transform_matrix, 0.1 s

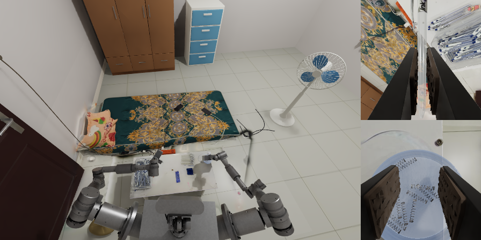R 593 -275 32, 43 6 -90, 14 -99 1, 33. L 439 205 306, 46 12 -88, -80 49 -35, 7. Camera -87 4 1498, 62 1 -79, 3 -100 1
right matrix: 0.890 0.140 0.433 0.593 0.128 -0.990 0.056 -0.275 0.437 0.005 -0.899 0.032; gripper: 0.033
left matrix: -0.389 -0.801 0.455 0.439 -0.865 0.488 0.120 0.205 -0.318 -0.347 -0.882 0.306; gripper: 0.007

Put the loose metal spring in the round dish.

right matrix: 0.889 0.134 0.437 0.593 0.122 -0.991 0.055 -0.274 0.441 0.004 -0.898 0.055; gripper: 0.032
left matrix: -0.389 -0.807 0.444 0.436 -0.867 0.484 0.121 0.199 -0.313 -0.338 -0.888 0.303; gripper: 0.004
